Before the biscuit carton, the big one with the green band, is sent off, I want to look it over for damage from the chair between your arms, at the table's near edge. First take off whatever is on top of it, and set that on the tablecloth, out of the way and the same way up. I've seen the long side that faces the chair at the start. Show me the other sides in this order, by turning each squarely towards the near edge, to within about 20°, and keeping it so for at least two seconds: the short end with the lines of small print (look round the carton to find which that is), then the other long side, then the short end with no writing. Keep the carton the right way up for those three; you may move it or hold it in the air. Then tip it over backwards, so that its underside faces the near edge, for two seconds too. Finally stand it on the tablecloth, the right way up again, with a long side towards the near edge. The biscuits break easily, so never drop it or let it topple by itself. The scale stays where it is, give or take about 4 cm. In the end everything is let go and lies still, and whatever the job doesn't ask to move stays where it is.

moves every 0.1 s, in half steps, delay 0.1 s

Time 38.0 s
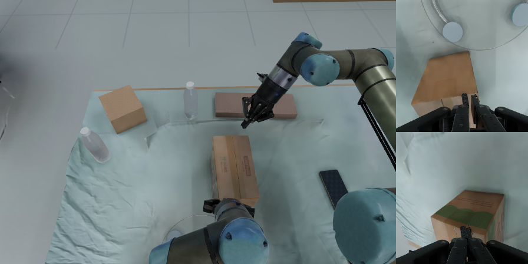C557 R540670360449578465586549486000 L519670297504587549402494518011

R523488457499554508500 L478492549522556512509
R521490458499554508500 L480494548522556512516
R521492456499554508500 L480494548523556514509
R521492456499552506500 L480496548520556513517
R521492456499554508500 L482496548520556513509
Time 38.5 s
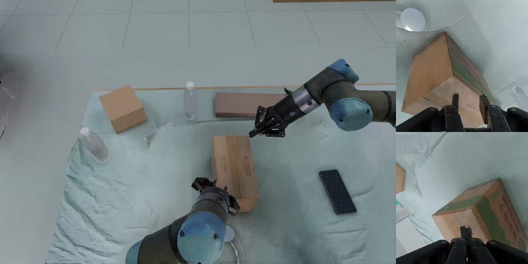C557 R545668350435575489569554452000 L515669308519579558420478556032

R521492458499554508500 L482498546520556513516
R523492455499554508500 L482500546523554514508
R523492457499552506500 L482500546523556514516
R523492455499552508500 L482500546521556515509
R523492457499552508500 L482498546521556515516
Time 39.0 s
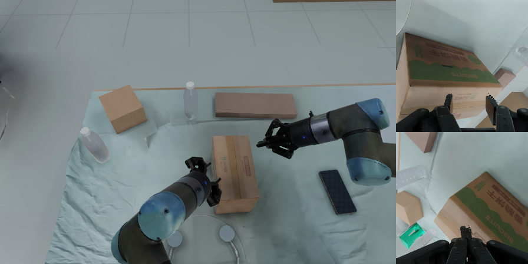C557 R549667340432571517541556428000 L511668319538571559454460579054

R523492455499554508500 L482498546520556513509
R523494457499554506500 L484498546522556512516
R523494455499552506500 L482498546520556513509
R516496473499532504500 L489500528514534508508
R506498487500514502500 L494500513505514503500
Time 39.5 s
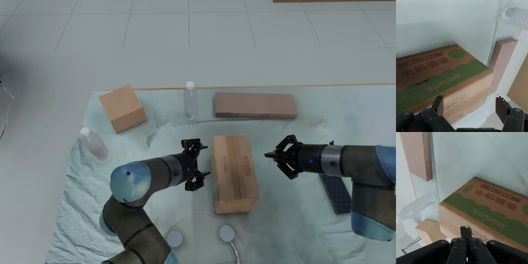C557 R554665331440568543506557418000 L507667329555567550494444582074

hold
hold
hold
hold
R498526500 L502524500
R496548501 L504548499
